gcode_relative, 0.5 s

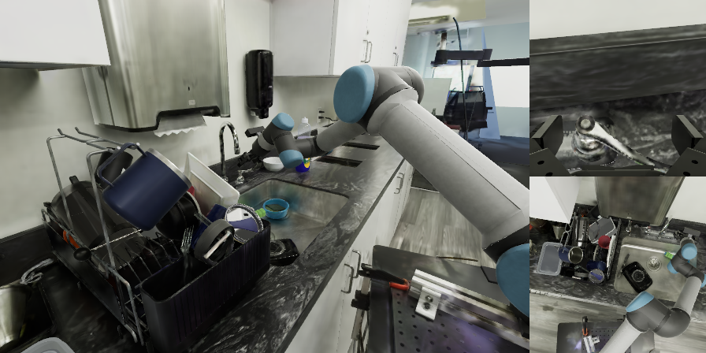R 922 -274 97, 71 -10 -70, -14 -99 1, 82. Camera 242 564 432, 54 -77 -35, -82 -57 -1

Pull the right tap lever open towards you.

G91 G1 X-16.2 Y20.1 Z0.2
